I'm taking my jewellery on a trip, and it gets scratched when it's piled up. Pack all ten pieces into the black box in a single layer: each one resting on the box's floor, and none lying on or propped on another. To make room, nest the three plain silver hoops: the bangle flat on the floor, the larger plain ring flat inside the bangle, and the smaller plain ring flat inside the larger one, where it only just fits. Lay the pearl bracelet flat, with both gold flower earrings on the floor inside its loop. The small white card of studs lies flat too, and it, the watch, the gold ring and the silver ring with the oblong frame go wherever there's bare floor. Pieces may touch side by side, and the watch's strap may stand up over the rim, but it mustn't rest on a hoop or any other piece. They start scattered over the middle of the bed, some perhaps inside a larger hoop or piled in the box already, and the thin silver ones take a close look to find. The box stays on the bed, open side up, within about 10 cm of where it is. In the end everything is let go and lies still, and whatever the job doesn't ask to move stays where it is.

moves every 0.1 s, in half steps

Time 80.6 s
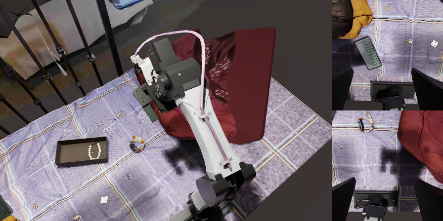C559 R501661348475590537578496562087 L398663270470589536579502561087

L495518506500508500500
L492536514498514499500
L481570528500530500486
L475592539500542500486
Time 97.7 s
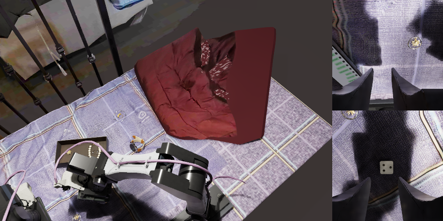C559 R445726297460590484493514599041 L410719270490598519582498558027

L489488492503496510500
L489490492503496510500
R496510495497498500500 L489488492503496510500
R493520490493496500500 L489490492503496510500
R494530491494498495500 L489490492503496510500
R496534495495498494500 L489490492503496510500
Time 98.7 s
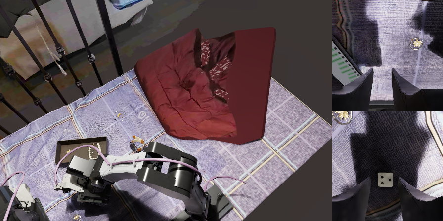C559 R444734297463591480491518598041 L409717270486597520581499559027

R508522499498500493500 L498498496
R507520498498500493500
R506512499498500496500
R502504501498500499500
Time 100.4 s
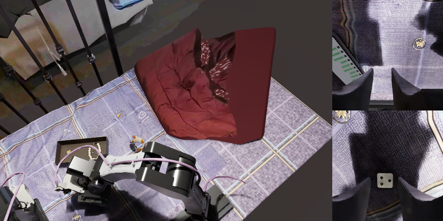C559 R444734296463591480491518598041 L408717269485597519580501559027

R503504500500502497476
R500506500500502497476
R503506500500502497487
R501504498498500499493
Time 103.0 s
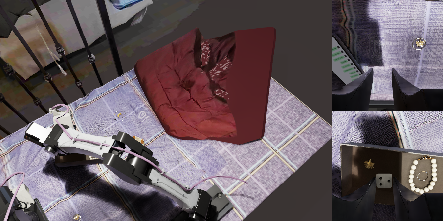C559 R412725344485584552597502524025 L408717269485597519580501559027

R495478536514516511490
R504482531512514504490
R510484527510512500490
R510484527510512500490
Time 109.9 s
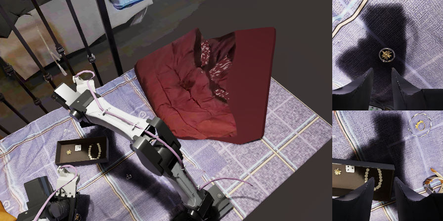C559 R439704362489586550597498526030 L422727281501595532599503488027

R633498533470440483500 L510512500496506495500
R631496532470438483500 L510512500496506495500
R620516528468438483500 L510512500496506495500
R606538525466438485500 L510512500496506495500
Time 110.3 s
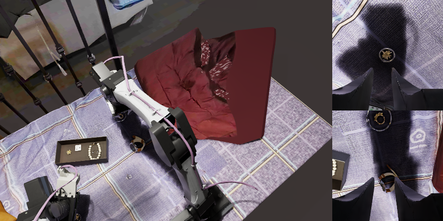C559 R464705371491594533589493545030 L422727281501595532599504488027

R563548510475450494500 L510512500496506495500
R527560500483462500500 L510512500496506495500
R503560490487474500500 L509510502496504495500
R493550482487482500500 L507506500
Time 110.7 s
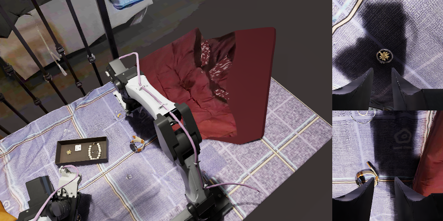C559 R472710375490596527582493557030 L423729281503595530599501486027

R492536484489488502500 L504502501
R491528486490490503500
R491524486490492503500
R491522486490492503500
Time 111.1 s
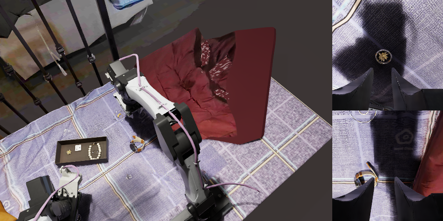C559 R472712374489596526581493559030 L423729281504595530599501486027

R492520487490492503500
R491520486490492503500
R491520486490492503500
R491520486492492501500
R492520487492494501500
R492520487492494501500
R492520487492494501500
R492520487492494501500
R494520488492494501500
R494518491492494501500
R495514494493496502500
R495510494496496502500
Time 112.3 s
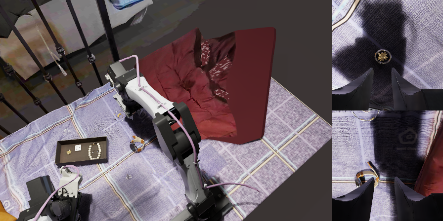C559 R471713373488596524580495560030 L423729281504595530599501486027

R495508494
R496508495
R496506495
R495504496
R495504496
R495504496
R495504496
R495504496
R495504496
R495504496
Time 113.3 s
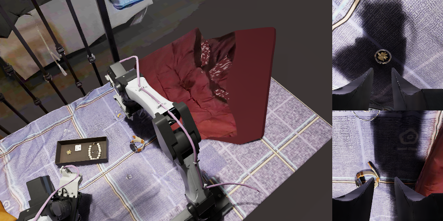C559 R471714373488597523580495560030 L423729281504595530599501486027

R497504498
R497504498
R497502498
R491464506504498505500 L502508507500500497500
R485426514510498510500 L506518509499502494500
R484424515510498510500 L502524511
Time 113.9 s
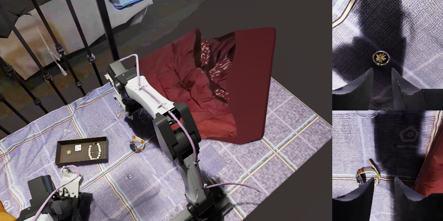C559 R471711373488596523579496561030 L424731281506596528599498485027

R484436518510498510500 L498524513500500497500
R496492499500498503500 L494526511
R503538490494498498500 L496526509498500499500
R504544488492498497500 L496522505497500498500
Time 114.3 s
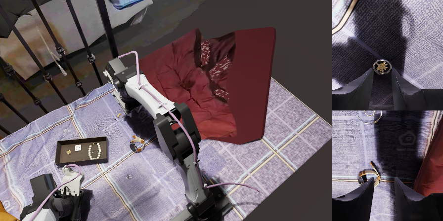C559 R470711374487596524579496561030 L424735282507596526599496485027

R507540488492500497500 L500520497494500498500
R501520496 L500514500
R498510496 L498508503
R498506496 L496502505
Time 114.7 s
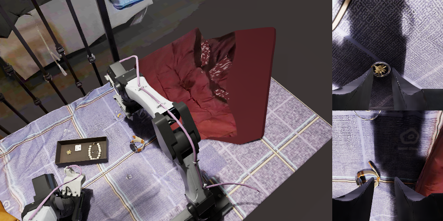C559 R471714373488597522579496561030 L424737281509597524599495485027

R498504499 L496500505
R498504499 L495500506
R498504499 L495500506
R497504498 L496500505
R497504498 L496500505
R497504498 L496500505
R498504499 L496500505
R498504499 L496500505
R498504499 L496500505
L498500503
L498500503
hold
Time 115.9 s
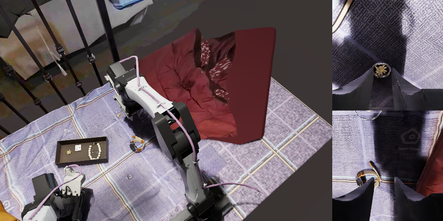C559 R471714373488597522579496561030 L424737282509597524599495485027

hold
hold
hold
hold
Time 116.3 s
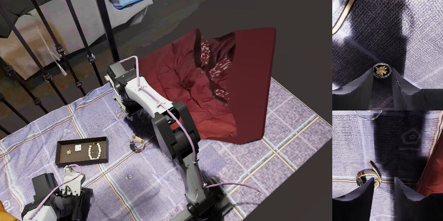C559 R471714373487597522579497561030 L424737282508597524599495485027

hold
R494462508506500505500 L498500499502500501482
R488424516513500510500 L498498499502500501482
R487424518513500510500 L500498497500500500490
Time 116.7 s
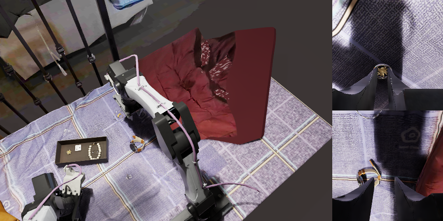C559 R470712373487597522579497561030 L424737283508596525599496485015

R488432519513500510500 L501498496500500500495
R500486500503500502500 L501496496500500500495
R507526490495500496500 L501496496500500500495
R508532489 L501496496
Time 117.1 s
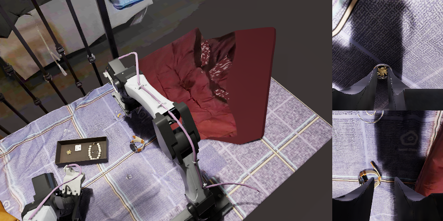C559 R470712374487596523579497561030 L424737283508596525599496485015

R507528490 L501496496
R502516497 L501496496
R501506498 L501496496
R502504497 L501496496
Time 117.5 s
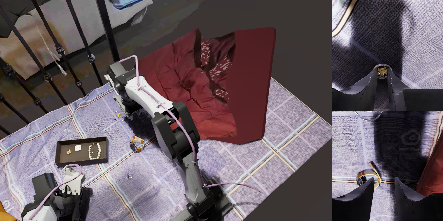C559 R471714373487597522579497561030 L424737283508596525599496485015

R502502497 L501496496
L500496497
hold
hold
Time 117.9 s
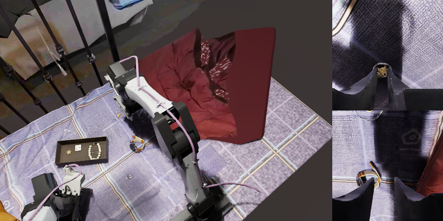C559 R471714373487597521579497561030 L424736282508596525599496485015

hold
hold
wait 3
R494460511506500505500 L497470508503500502490
R488422519513500510500 L494440515508500503490
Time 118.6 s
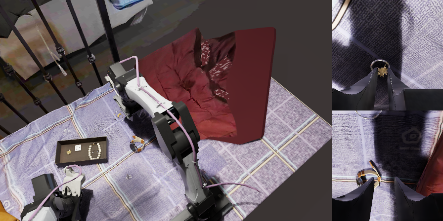C559 R471714372488597521579497561030 L424735281509597523599495485015

R486422519514500511500 L483396535511500506504
R484432521514500511500 L475364556512500507500
R499484502505500504500 L462388597512490507500
R505520494497500498500 L450426630512480507490
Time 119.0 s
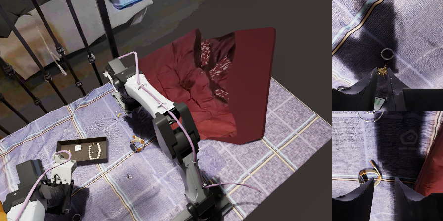C559 R470711374487597523579497561030 L420715290506595530599498486015

R506526492 L446478647505472504490
R505522494 L450516643494468501504
R500512500 L447522650496466502500
R500504500 L443516658500466503500
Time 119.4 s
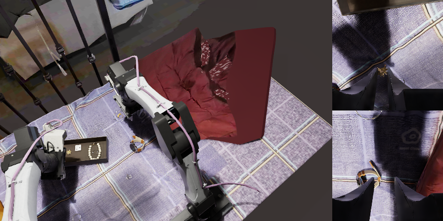C559 R471714373488597521579497561030 L411714315501595531600500499015

L445520652504466505490
L450530643504468505490
L466550597500474503504
L480564563499482502500
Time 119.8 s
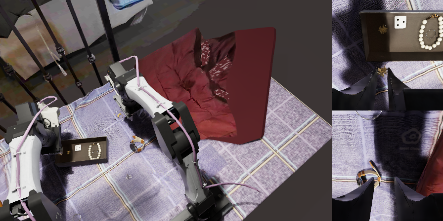C559 R471714373488597521579497561030 L404717335496594533599501511015

L491558531497488500500
L494546525500492503490
L496530519500494503490
L499528512499496502504
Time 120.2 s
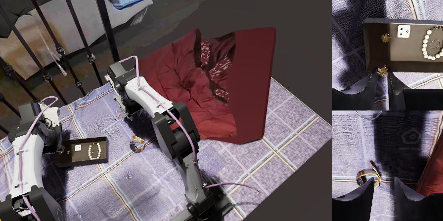C559 R471714373487597521579497561030 L402721338494594534599501514015

L502530507
L502530507
L504530505494496501490
L504530505494496501490
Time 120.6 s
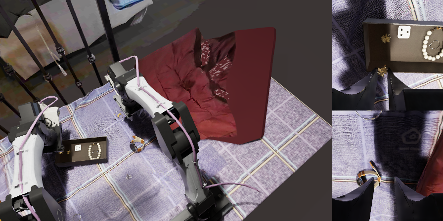C559 R471714373487597521579497561030 L402721338494594534599501514015

L504530505494496501504
L504530505
L504530505
L502530504496498499490
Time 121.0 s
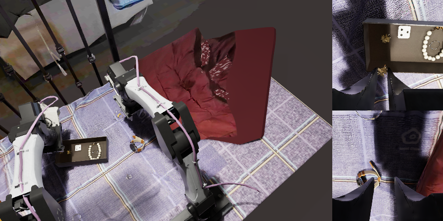C559 R471714373487597521579497561030 L402721338493594534599502515015

L504530505
L502528504496498499504
L501524506
L501524506
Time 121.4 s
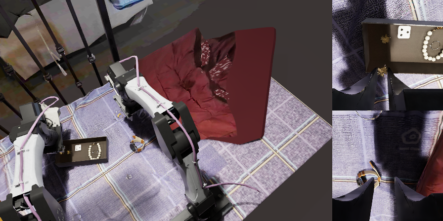C559 R471714373487597521579497561030 L403722338494594534599501515015

L501524506497498500490
L501520506
L501520506497498500504
L501520506
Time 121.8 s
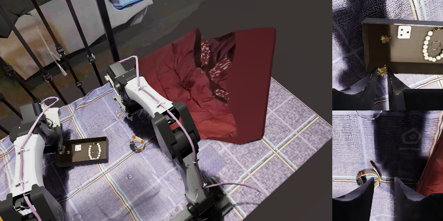C559 R471714373487597521579497561030 L403722338494594533599501515015

L501520506
L501520506497498500490
L501520506
L501516506499498502504
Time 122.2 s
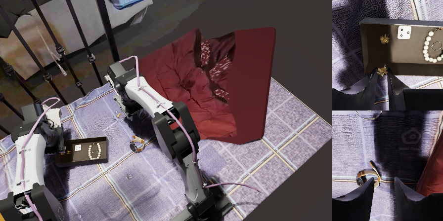C559 R471714373487597521579497561030 L403724338494595532599501515015

L500506507
L499500504
L499500502500500500490
hold
